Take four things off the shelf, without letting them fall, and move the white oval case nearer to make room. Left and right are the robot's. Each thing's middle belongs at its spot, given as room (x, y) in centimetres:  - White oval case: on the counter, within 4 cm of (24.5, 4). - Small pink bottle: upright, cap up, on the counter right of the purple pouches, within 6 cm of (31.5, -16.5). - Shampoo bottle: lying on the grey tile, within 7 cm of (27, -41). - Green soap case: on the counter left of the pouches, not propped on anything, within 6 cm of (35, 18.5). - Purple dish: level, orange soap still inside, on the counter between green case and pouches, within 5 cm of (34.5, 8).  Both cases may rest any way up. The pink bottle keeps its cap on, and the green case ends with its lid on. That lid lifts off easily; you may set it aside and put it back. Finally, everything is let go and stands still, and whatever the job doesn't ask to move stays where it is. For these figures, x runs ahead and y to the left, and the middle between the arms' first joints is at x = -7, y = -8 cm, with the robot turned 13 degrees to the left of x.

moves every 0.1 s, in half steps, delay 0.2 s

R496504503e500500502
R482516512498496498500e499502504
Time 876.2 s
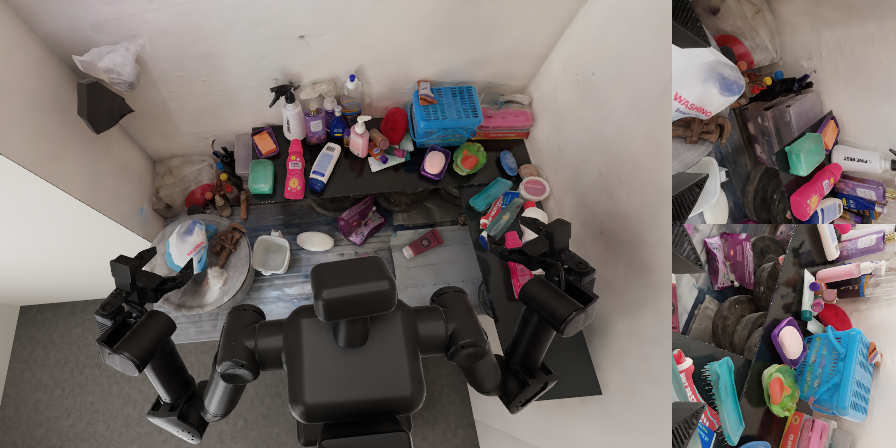C569 R605739344463557573589499546103e599751244 L384739325521558579596503472104e407750226

R463532521494488497500e499504508
R444548529493482495500e498506512
R425558534493478493500e496508516
R404566536493474493500e494510517
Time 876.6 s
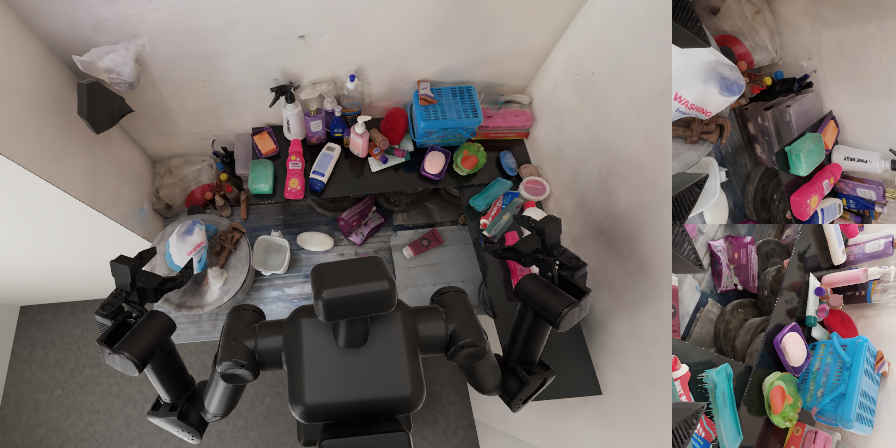C569 R601744347461560570587498550103e599751245 L384739325521558579596503472104e407750226

R389570532493472493500e494512517
R376570524493468491500e494512517
R365566514495466493500e492512517
R360562506497466494500e490512515
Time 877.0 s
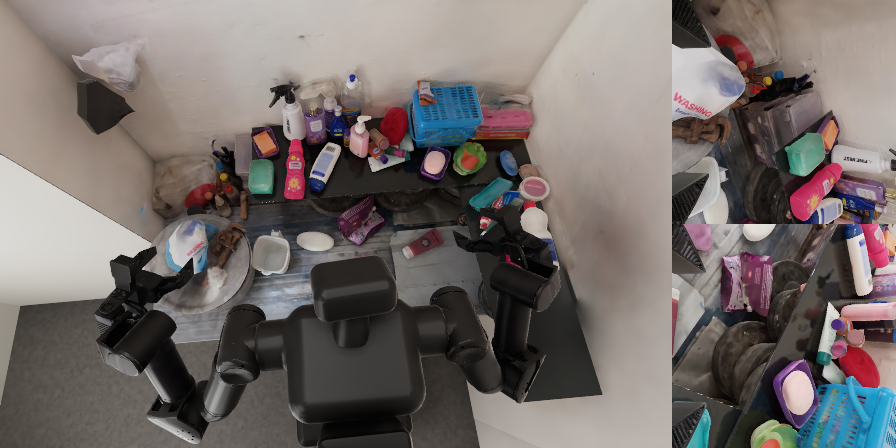C569 R583757354454566560577496564103e597753247 L384739325521558579596503472104e407750226

R365554496499466496500e490510513
R369544487500468498500e491510509
R386536481500472498500e491508507
R400526477502476498500e491506505
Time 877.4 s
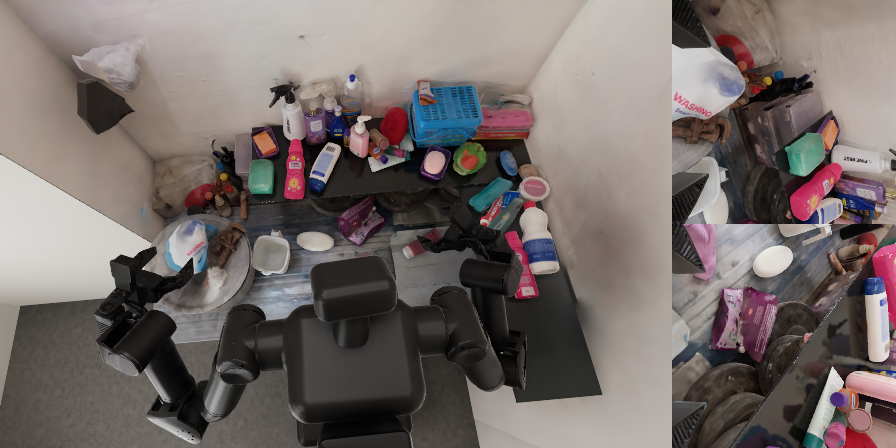C569 R557769355445569548561493579103e596756250 L384739325521558579596503472104e407750226

R426518482502482498500e494504503
R453510486500488500500e497504504
R480504495e500502502
R496500499
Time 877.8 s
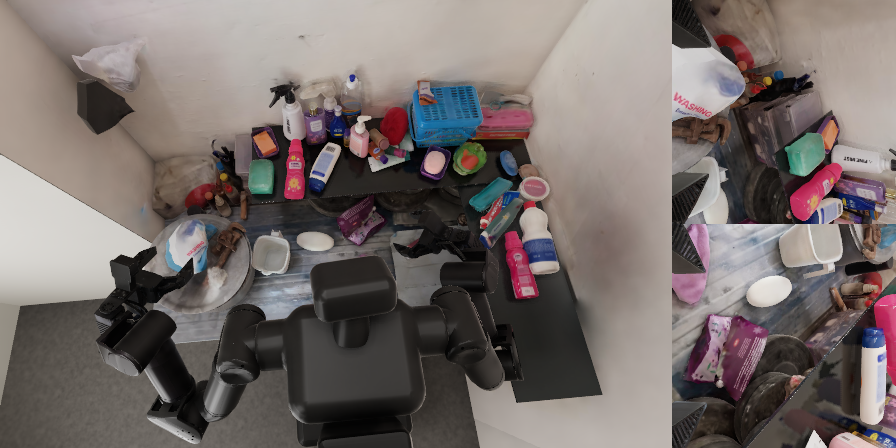C569 R540774352440569540549492587103e594757251 L384739325521558579596503472104e407750226

hold
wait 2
R496506503e498502502
R484520512496502503500e490510513
R467540524491502509500e478520527
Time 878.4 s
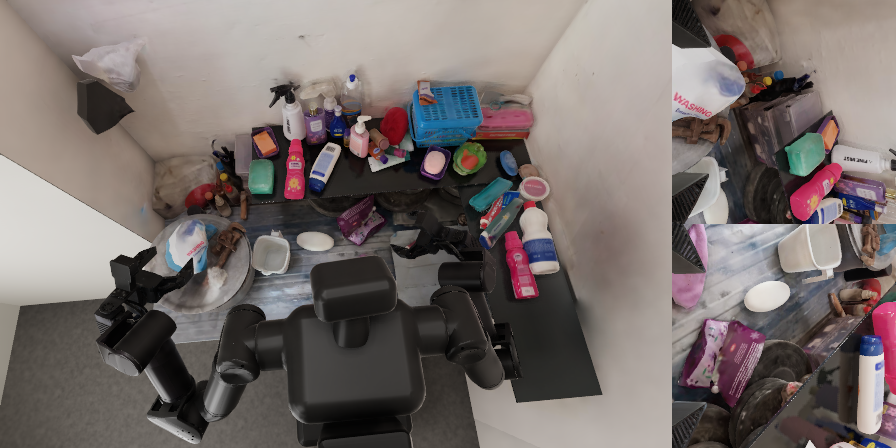C569 R538774351439569539547492588103e593757252 L384739325521558579596503472104e407750226

R443558533486502512500e464528542
R419572536484498512500e454532556
R392584536483494510500e444534569
R369590531481490508500e437532580
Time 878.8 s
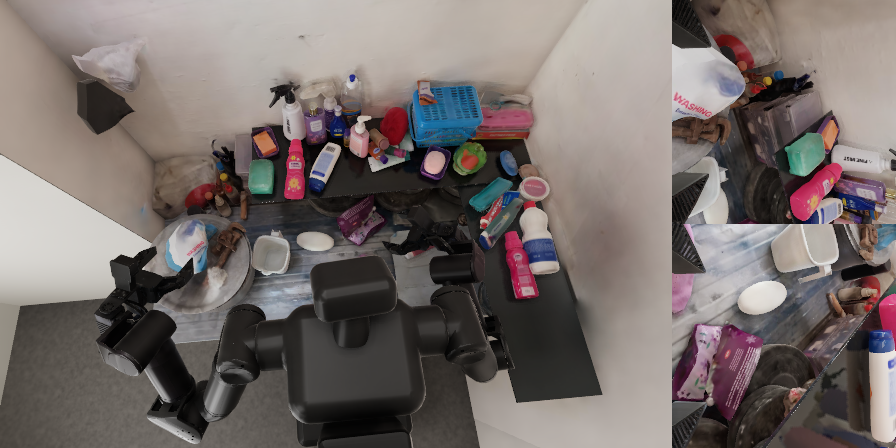C569 R531784356436568535549501587103e589761258 L384739325521558579596503472104e407750226

R350590520479484503500e432526590
R339590509482478496500e429518597
R339586499488474486500e426508599
R350584490492472481500e427498597
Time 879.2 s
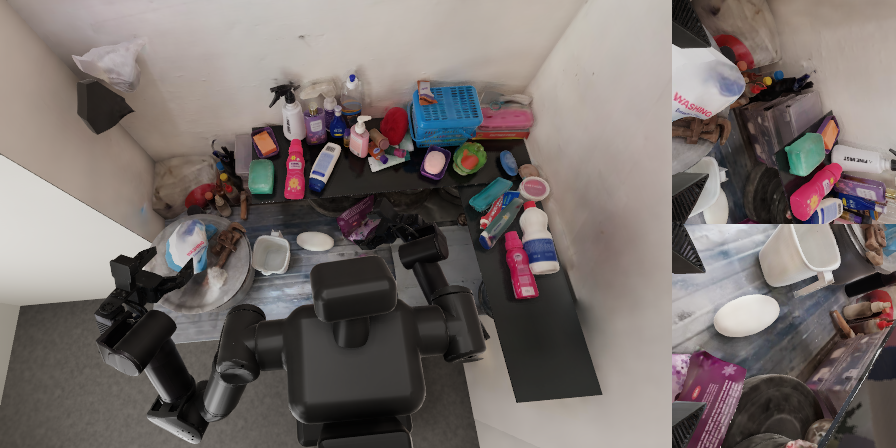C569 R505803361432571520542514590103e577766273 L384739325521558579596503472104e407750226

R371576487497470475500e429490592
R401572489502472470500e434482586
R426562496508474467500e441478577
R451554504510476467500e449476566
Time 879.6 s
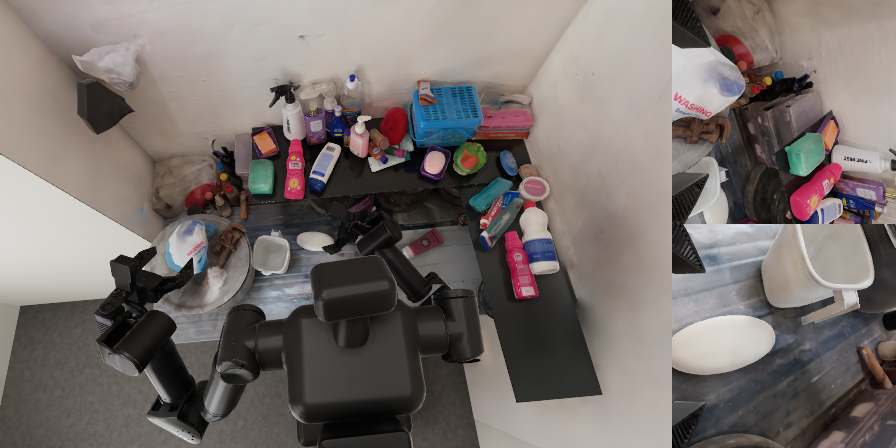C569 R478820359442581505527514595103e563766290 L384739325521558579596503472104e407750226

R470540510512482473500e459476553
R486528514511488479500e471482537
R495516509508492487500e481488522
R497506506503496494500e490494511
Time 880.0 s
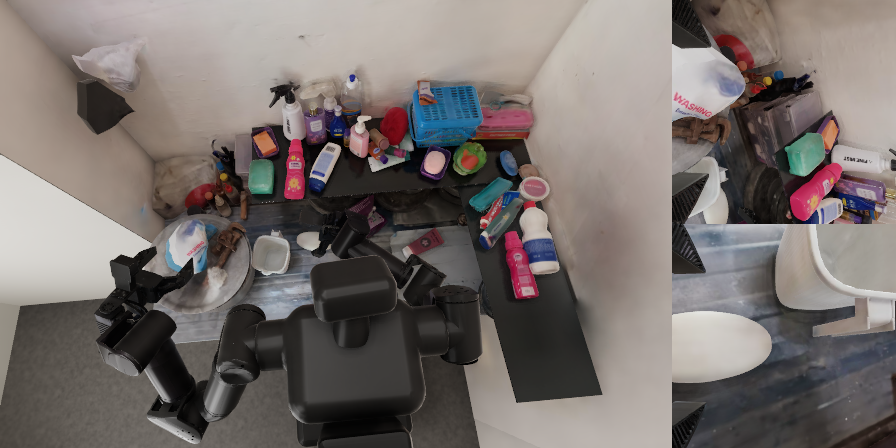C569 R470831360459591504515503599103e554762302 L384739325521558579596503472104e407750226

hold
hold
R496498499
R496498499
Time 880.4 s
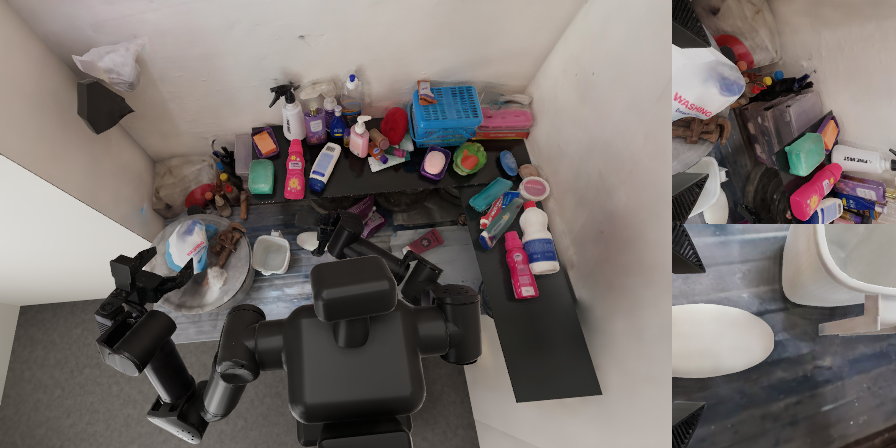C569 R470833361463593505512500599103e552761305 L384739325521558579596503472104e407750226

hold
hold
hold
R502506502500500500495
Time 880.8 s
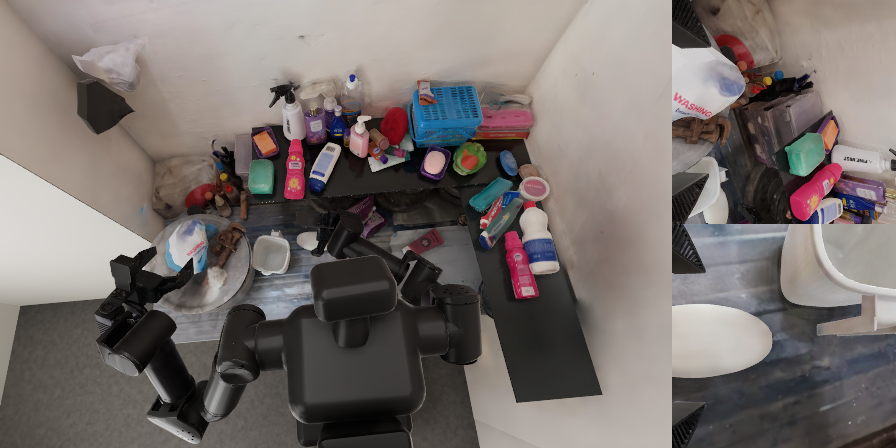C569 R469832361463593504512500599103e552761305 L384739325521558579596503472104e407750226

R503514506500500500495
R503522506
R504528503e507496509
R502530498e507496509
R507530505
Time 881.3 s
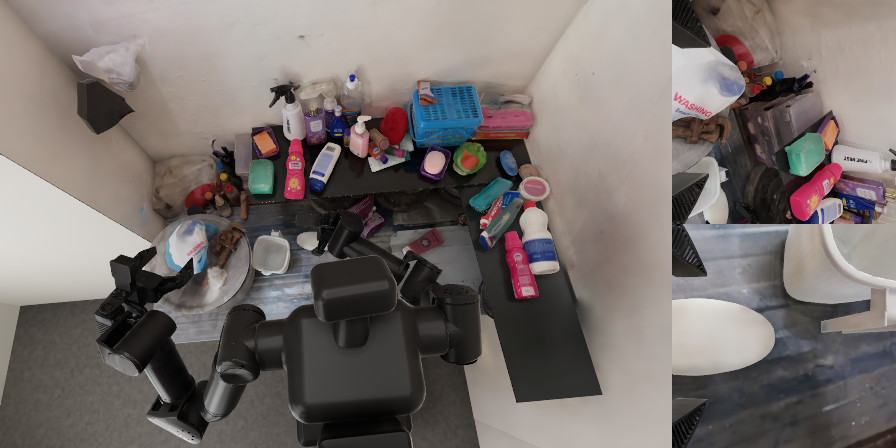C569 R469835362462593504512500599099e552760305 L384739325521558579596503472104e407750226

R506528503
R502520500
R500516498e507494511
R500516500e508494513
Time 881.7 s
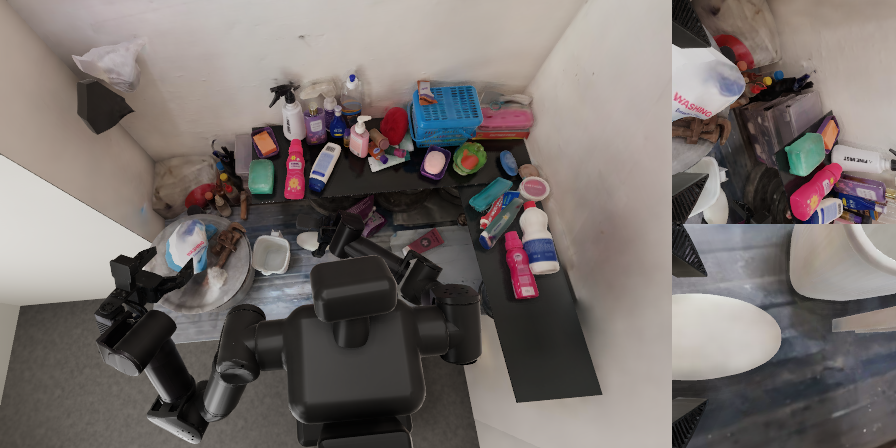C569 R470841362463593504512500599099e552760306 L384739325521558579596503472104e407750226

R509510507502500498460
R506504503500500498460
R504502501500500500460
R504502501500500500460
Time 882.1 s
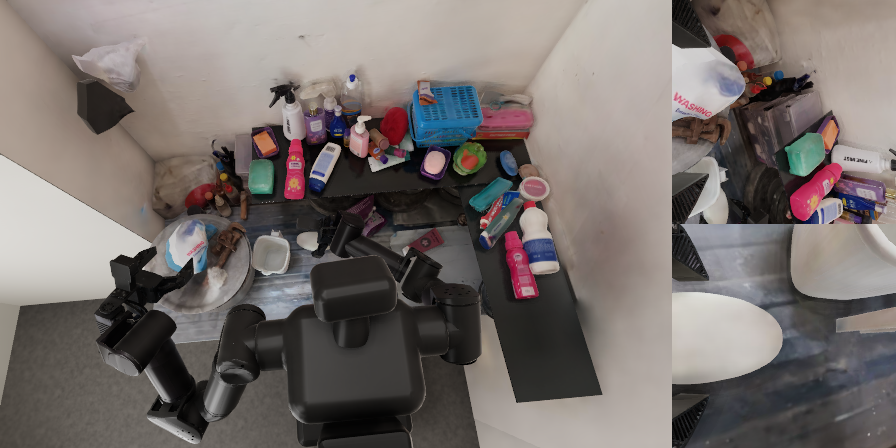C569 R469843362462593504512500599085e552759307 L384739325521558579596503472104e407750226

R502502500500500500460
R502502500500500500460
R502502500500500500460
R504490501
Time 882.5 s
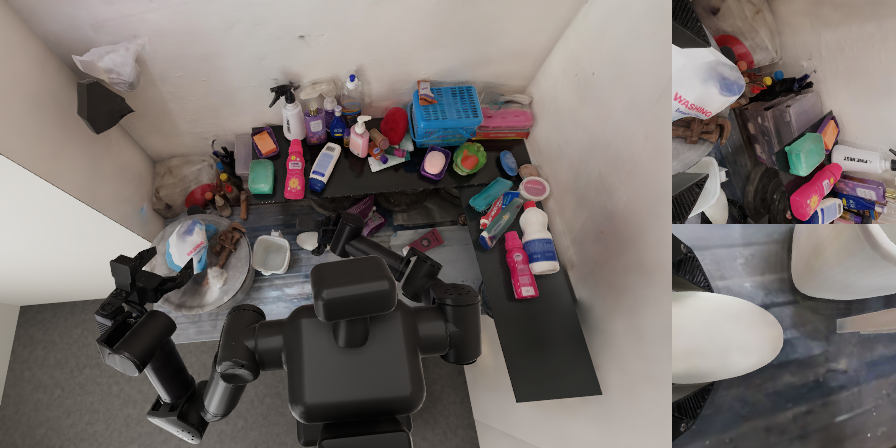C569 R469843362462593504511500599075e552759307 L384739325521558579596503472104e407750226

R504478501
R502470502
R502468502
R502468502e515488520
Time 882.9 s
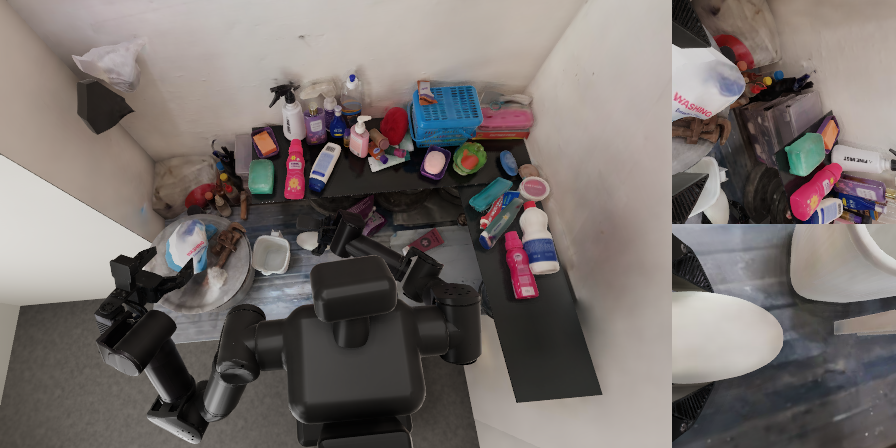C569 R470840361462593504511500599075e553759308 L384739325521558579596503472104e407750226

R501470504e515486522
R505480511
R501494504
hold
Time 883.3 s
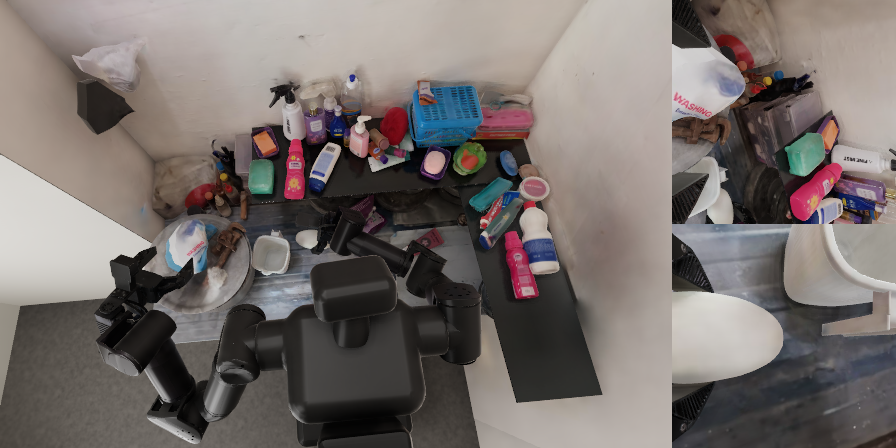C569 R470835362462593504511500599075e555758311 L384739325521558579596503472104e407750226

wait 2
R507504491e509502495
R517512466502502500490e532508486
R531522432e556512475
R541528403e569514467
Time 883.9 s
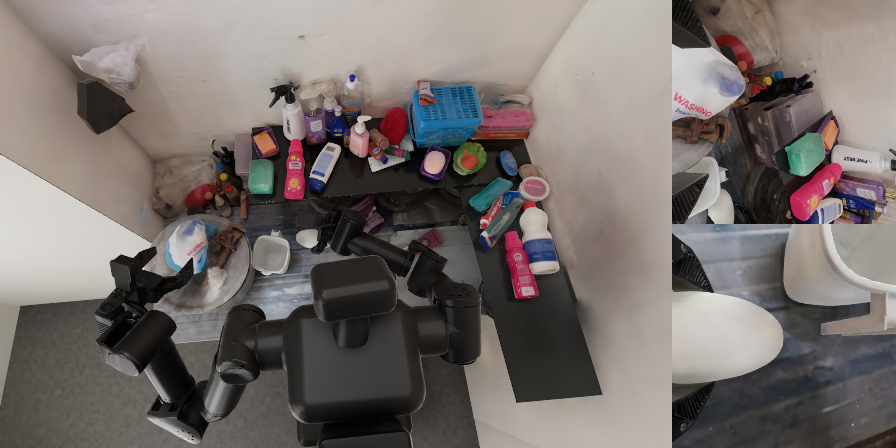C569 R470835361462592505512499599075e557758310 L384739325521558579596503472104e407750226

R542526399e567510468
R530516423496498499490e546506476
R515506466e520502488
R503500492
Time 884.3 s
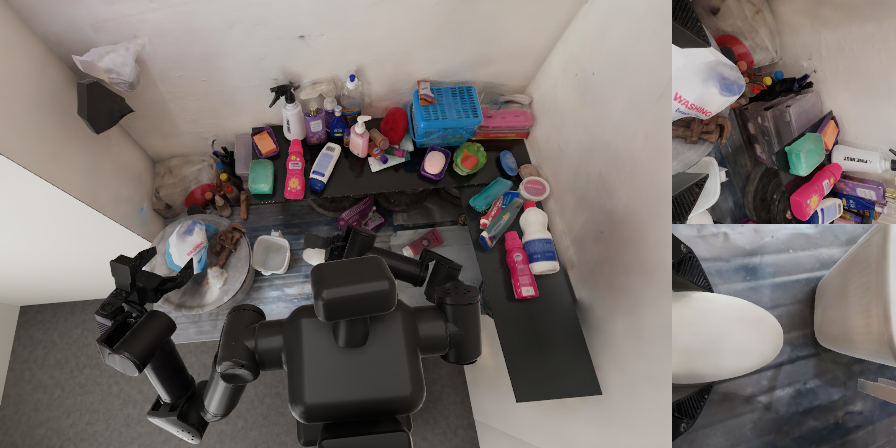C569 R477839344462593505512499599075e568760305 L384739325521558579596503472104e407750226

hold
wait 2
R500508500
R500518500
R500518498
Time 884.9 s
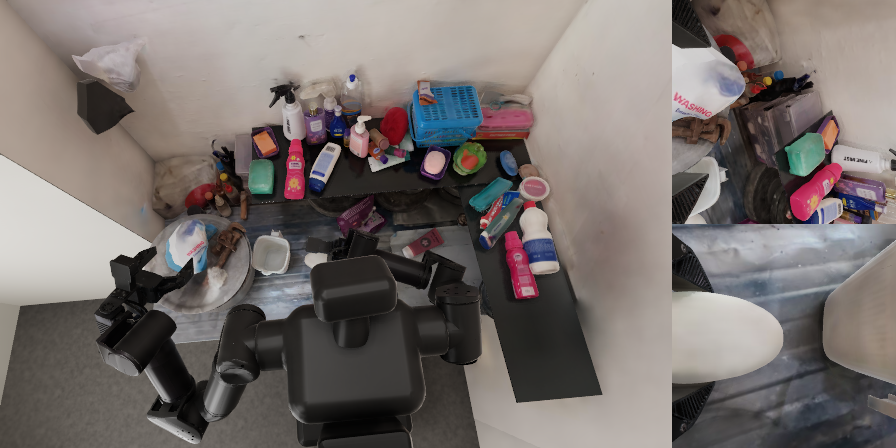C569 R478840341462593504512500599075e570760304 L384739325521558579596503472104e407750226

R498512498
R496504499502500500524
R498502500502500500524
R496500497500500500521
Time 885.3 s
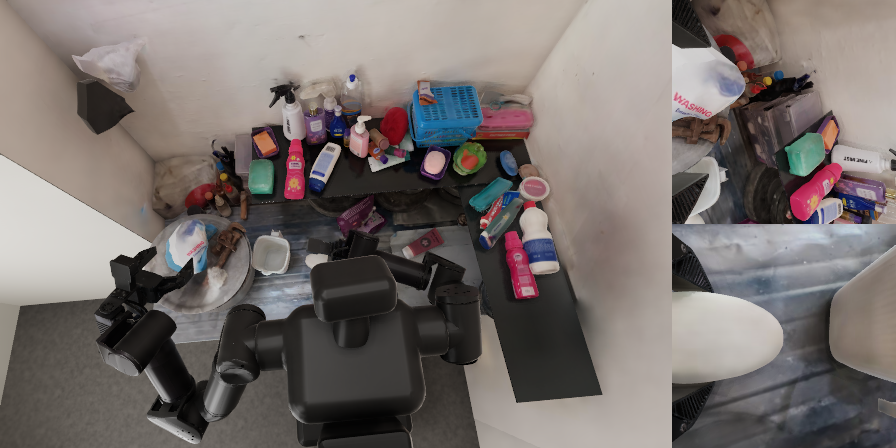C569 R479843341463593504512500599075e570760303 L384739325521558579596503472104e407750226

R498500500500500500511
hold
hold
hold
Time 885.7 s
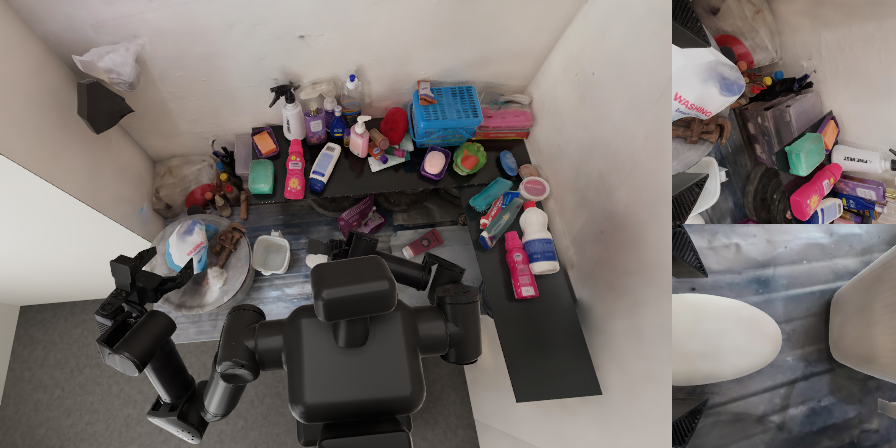C569 R479843341463593505512500599098e570760303 L384739325521558579596503472104e407750226

hold
R498488500
R498476500
R498468502
R499468504
R501468504
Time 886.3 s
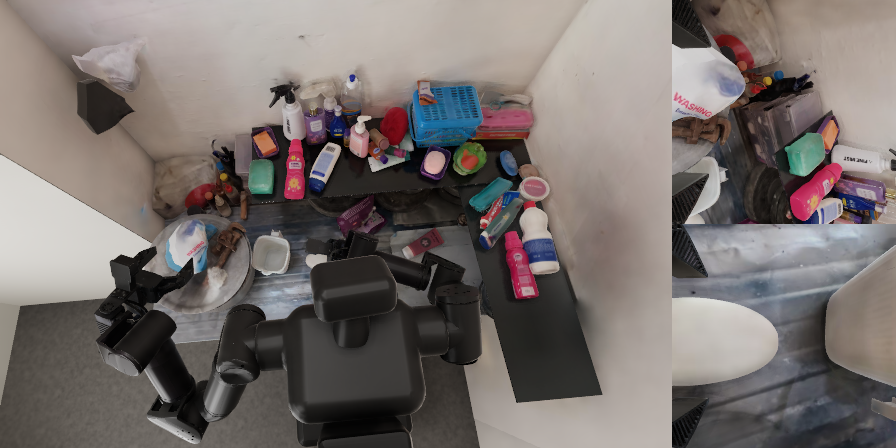C569 R478840340463593505512500599098e570760304 L384739325521558579596503472104e407750226

R502468502
R502468502
R501468504
R501478504
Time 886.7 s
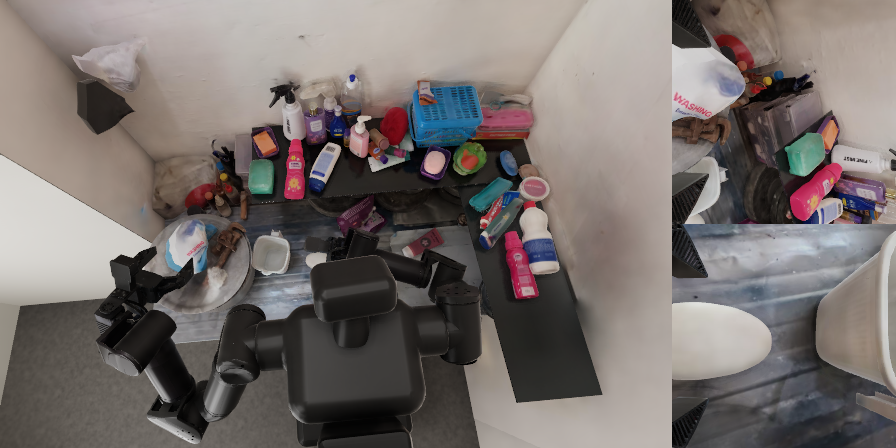C569 R478834340463593505512500599098e571759305 L384739325521558579596503472104e407750226

R501490504
hold
hold
hold
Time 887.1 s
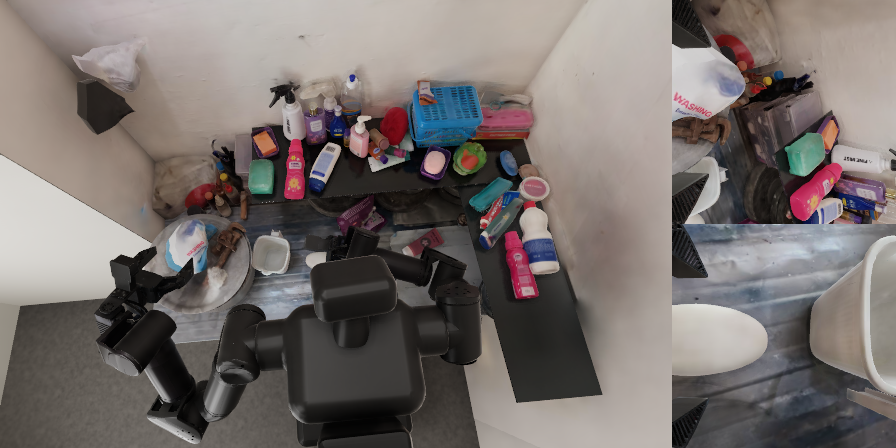C569 R478831341463593505512500599098e571758307 L384739325521558579596503472104e407750226

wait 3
R497490508500496502500e503494510
R486464526503488506500e510480530
R479428552511476511500e521460555
R477394568516464514500e530438575
R484370573519456513500e539416586
R498354564519450509500e543398588
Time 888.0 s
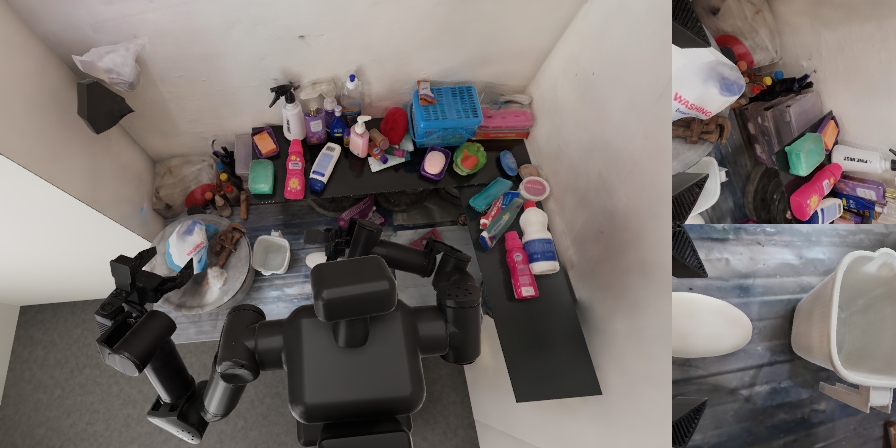C569 R475821346456590502499498600098e574753313 L384739325521558579596503472104e407750226

R517350553520446503500e546386579
R535356539521448497500e546382565
R547370528519452492500e542386548
R550390519517460490500e536398533
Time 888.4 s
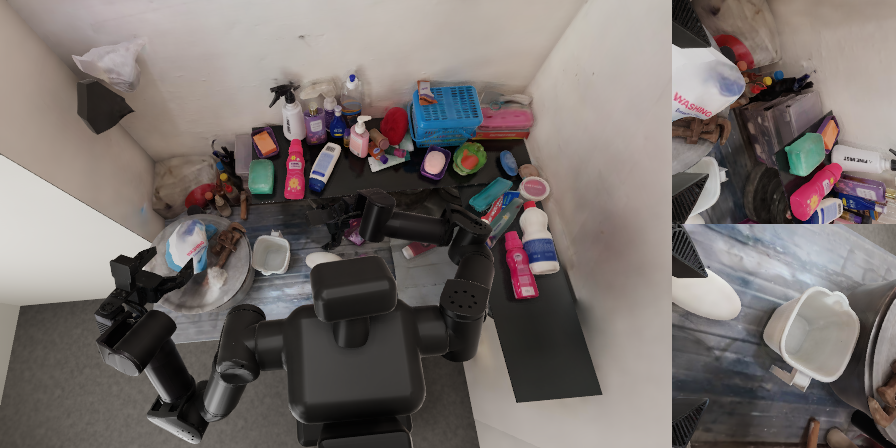C569 R475793355452588494464487592098e582734329 L384739325521558579596503472104e407750226

R545418514513472490500e528420520
R529450506509482493500e517450510
R512480504504492497500e506480503
R504498499
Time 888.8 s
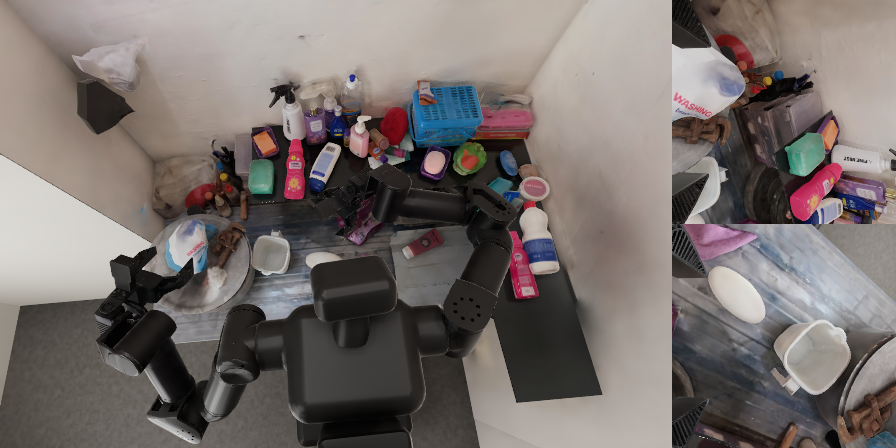C569 R484773358459591491441482579098e589716335 L384739325521558579596503472104e407750226

R500504498
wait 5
R495500507e496500503
R484494526506494501500e485498508
R473486553514486500500e470492516
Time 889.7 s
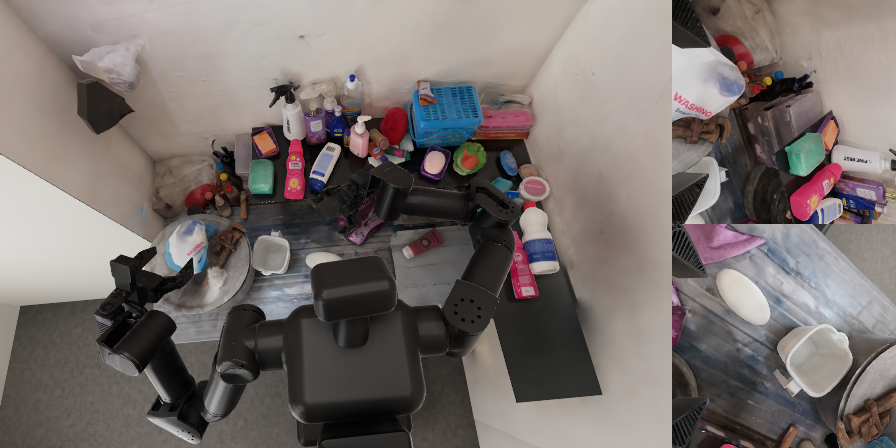C569 R485771358461592491439481577098e589714336 L384739325521558579596503472104e407750226

R466480576518482498500e454488524
R466478592521478493500e442484527
R470478601526476487500e432480527
R478480602526474483500e428476525
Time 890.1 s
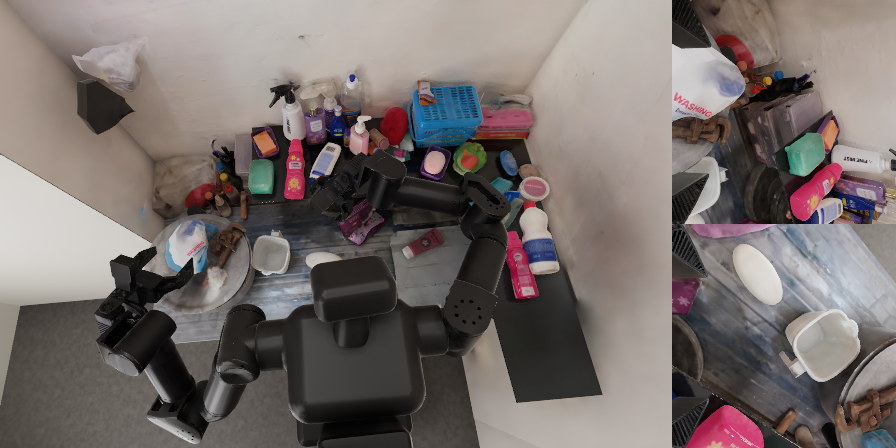C569 R480769370463593496431475567098e583712339 L384739325521558579596503472104e407750226

R489482597525474479500e426472523
R502484591525476475500e429472517
R512484580522478473500e434472513
R516486565518482474500e440476508
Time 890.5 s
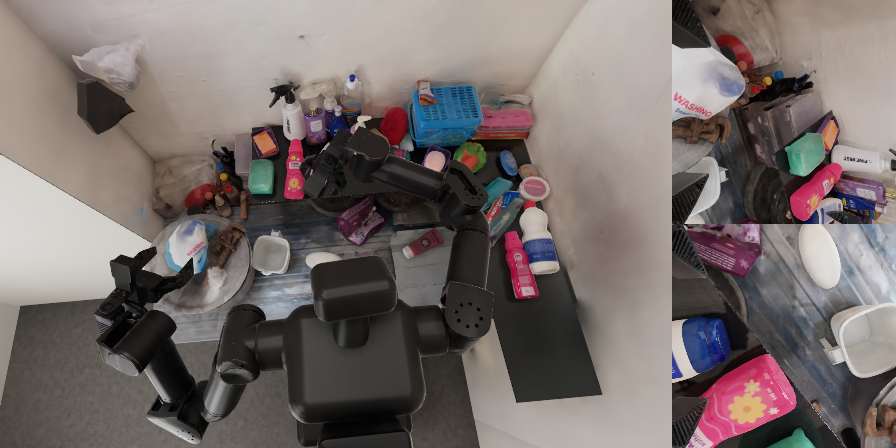C569 R477766390475597508416475547098e569708343 L384739325521558579596503472104e407750226

R516488548513488480500e455480504
R510492528508494487500e471486502
R504496513503498494500e488494500
hold
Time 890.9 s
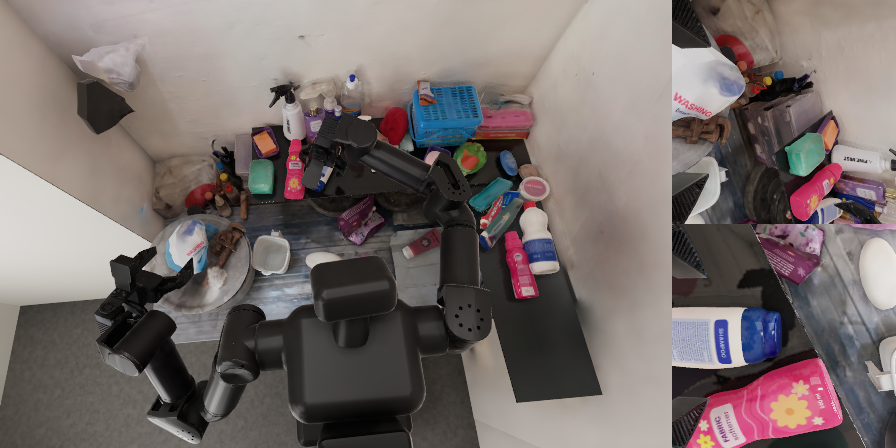C569 R480764401490598517407485535098e559704345 L384739325521558579596503472104e407750226

hold
hold
hold
hold
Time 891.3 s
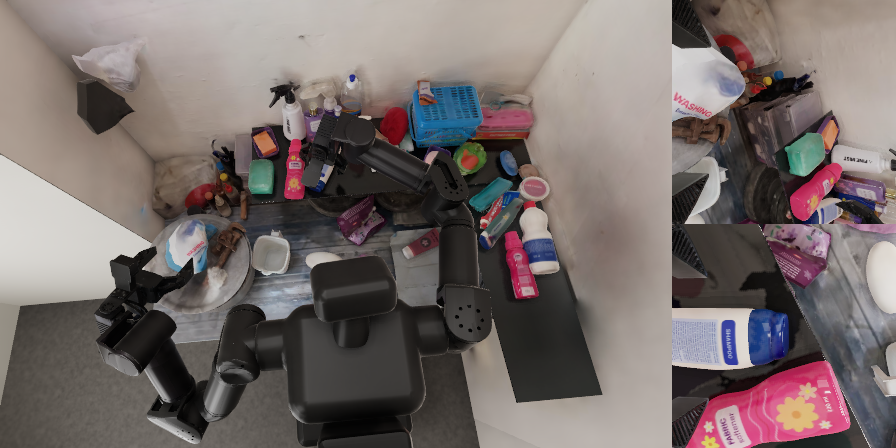C569 R481764402492598517407486534098e557704345 L384739325521558579596503472104e407750226

R499502506500500500490
R501508510500500500490
R499518508502500500492
R497528504
R496534497
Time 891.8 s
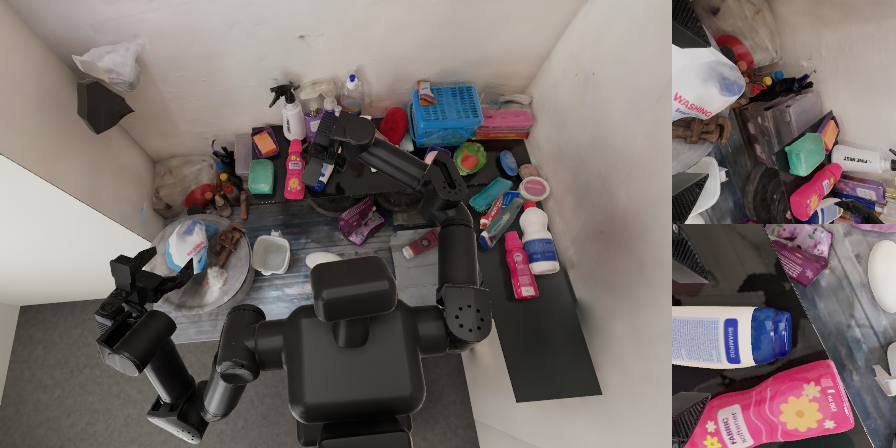C569 R481764404491598518407486534091e556704345 L384739325521558579596503472104e407750226

R496534499e494500499
R498526500e496496501
R502518502
R500516502
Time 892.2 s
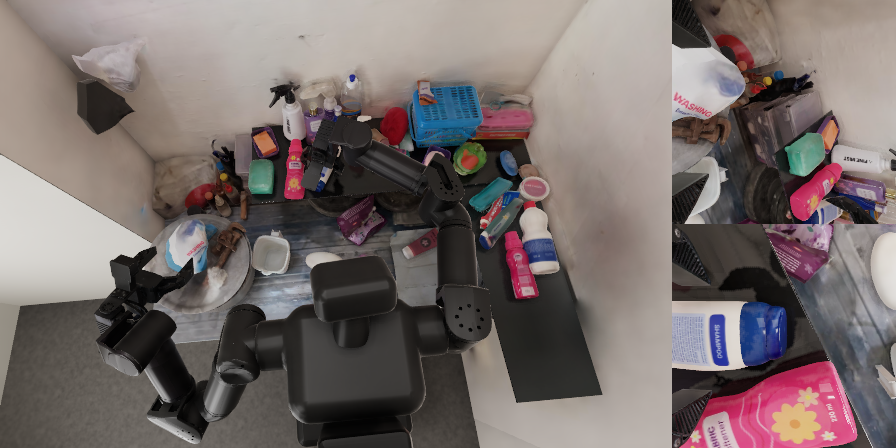C569 R480770404491598518407485533089e556705345 L384739325521558579596503472104e407750226

R500512500498500500460
R500508498498500500460
R498504498500500500460
R500504498500500500460
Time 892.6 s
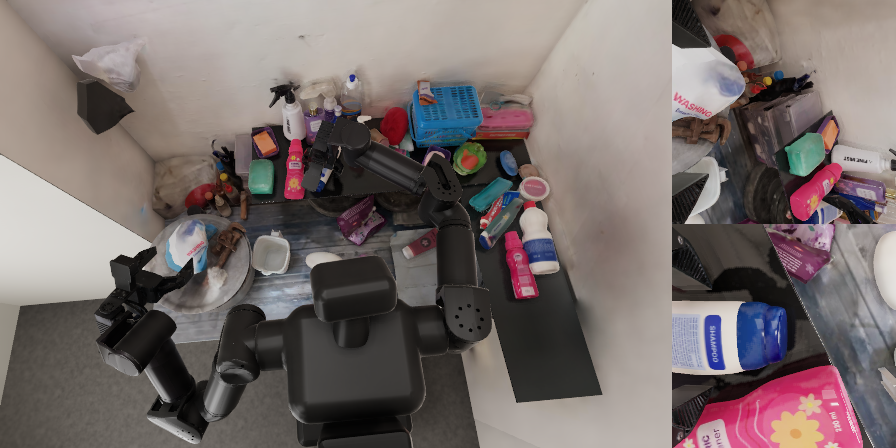C569 R480772404492598518407486534073e555705345 L384739325521558579596503472104e407750226

R500504498500500500460
R500504500500500500460
hold
R502492500
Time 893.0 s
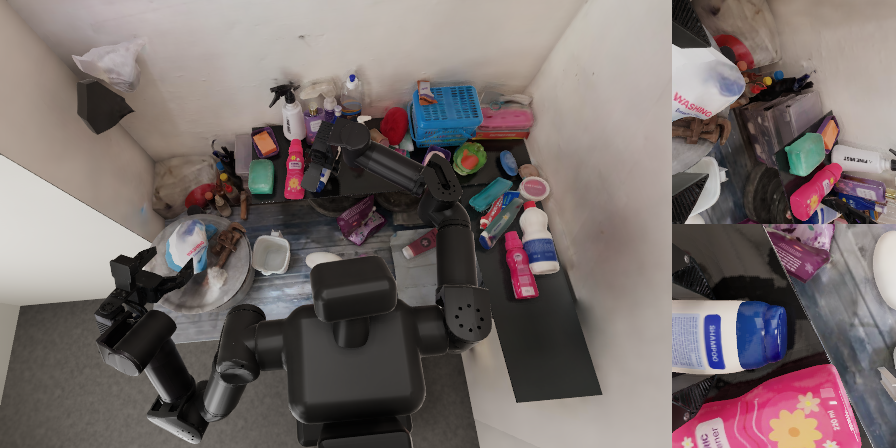C569 R480772404492598518407486534064e555705345 L384739325521558579596503472104e407750226

R502480500
R500470500
R500464502
R500464502
R501464504
R501466504
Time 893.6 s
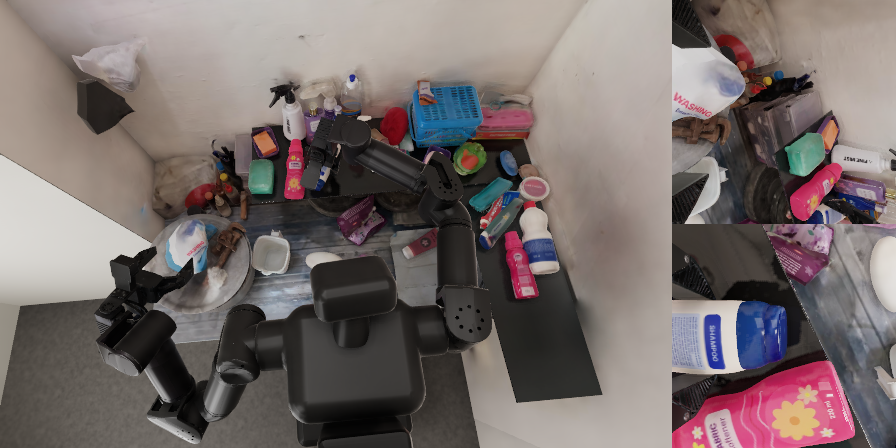C569 R480767403492598517407486533064e555703345 L384739325521558579596503472104e407750226

R501466504
R500478502e502474502
R500488502e502480502
R505496505
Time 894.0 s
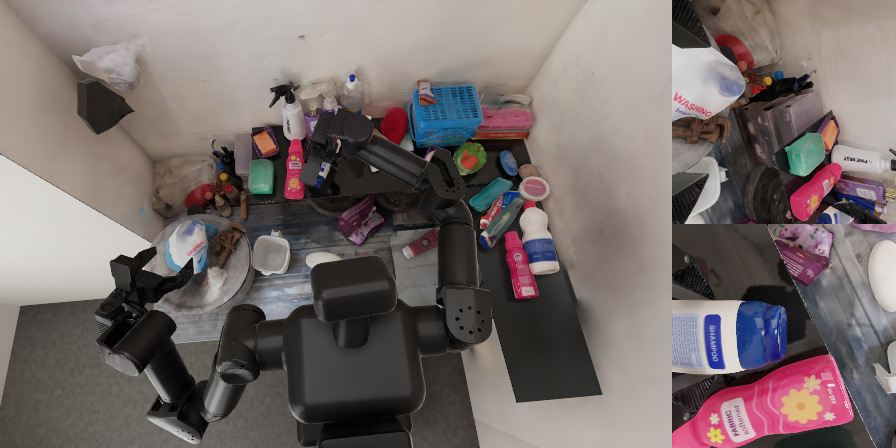C569 R479762403491598517407486533064e555701345 L384739325521558579596503472104e407750226

R503498504
R504500503
hold
hold
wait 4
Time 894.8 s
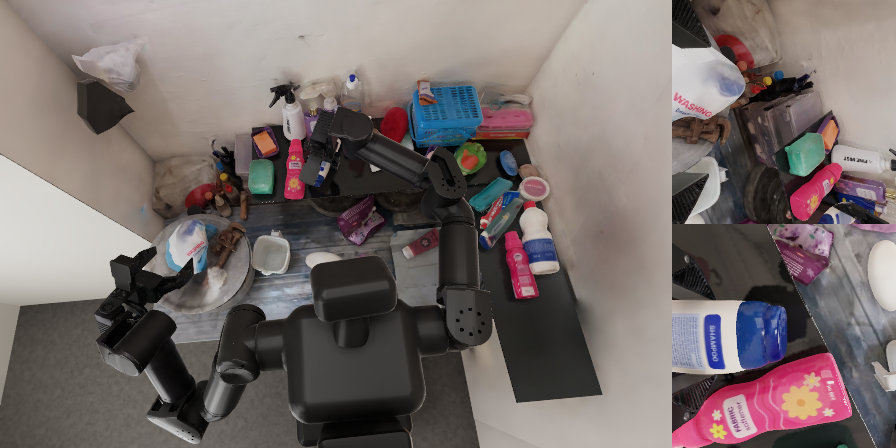C569 R480761403492598518407486533064e556698346 L384739325521558579596503472104e407750226

hold
R498496500e500496500
R498492498e506490501
R499484490504500503490e516478500
R502480484e528468500
R509480477504498501490e533458498
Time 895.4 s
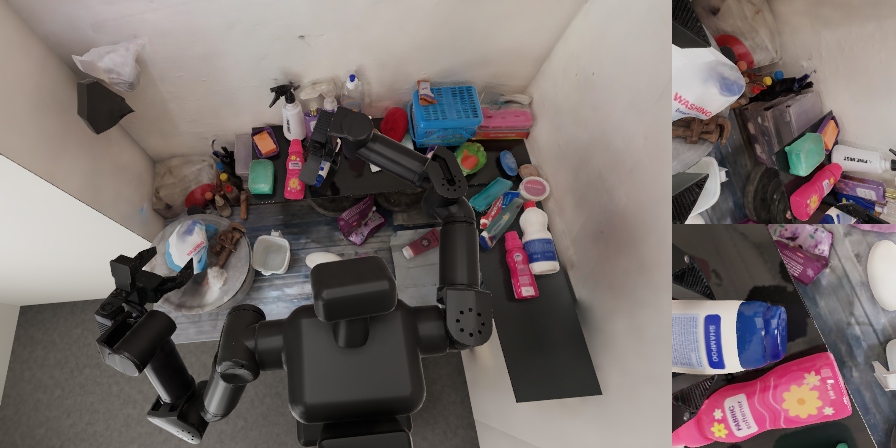C569 R479760403491598518407485534064e557697346 L384739325521558579596503472104e407750226

R518484468e539452497
R532490460502502498490e547446492
R547500452501506496490e552440489
R562510444499508494490e557438483
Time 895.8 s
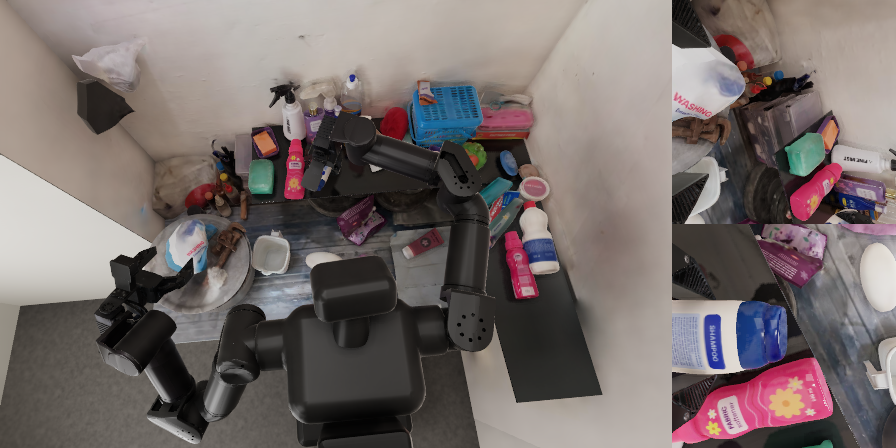C569 R481757397489597520407483534064e564689345 L384739325521558579596503472104e407750226

R579520436495512491490e559438478
R594528428493516491490e560438472
R607532421491520491490e563440466
R614534416489522490490e564446462
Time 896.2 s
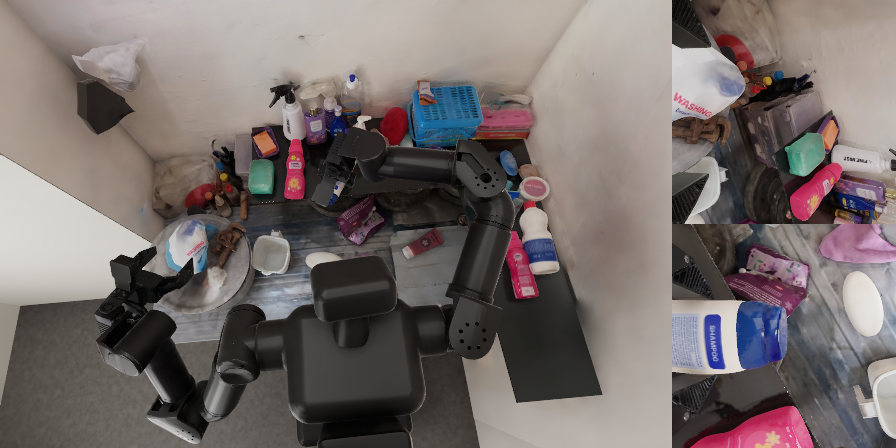C569 R494760385494598517410487541064e575677341 L384739325521558579596503472104e407750226

R617534411487524490490e560454459
R613532406487524490490e556460457
R607528407489522490490e550466458
R597522410489520490490e545472462
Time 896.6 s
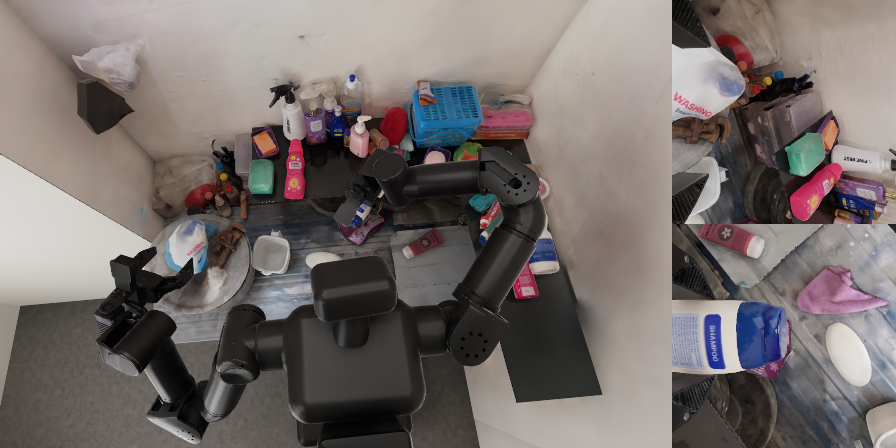C569 R516768367502600509418497557064e587667334 L384739325521558579596503472104e407750226

R581518418491520491490e537478465
R564514430493516493490e530484472
R548510446493510495490e523490477
R529506467496506497490e514494486
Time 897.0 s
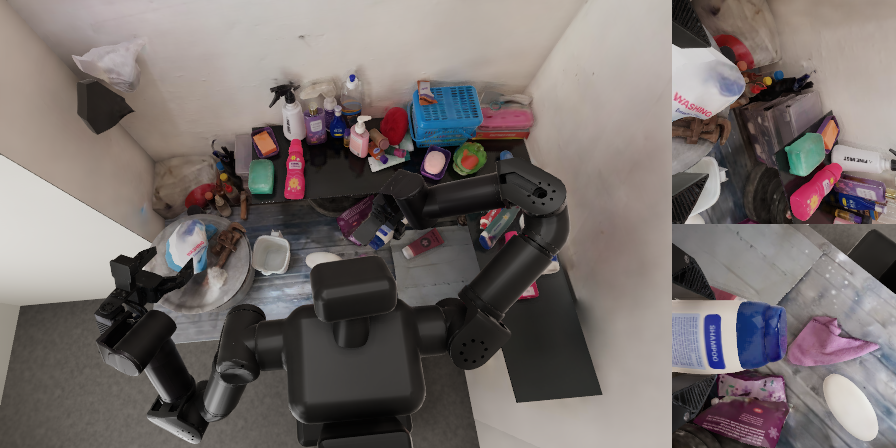C569 R534772349509600501427506568064e596662327 L384739325521558579596503472104e407750226

R511502489e505498495
R503500496
hold
hold
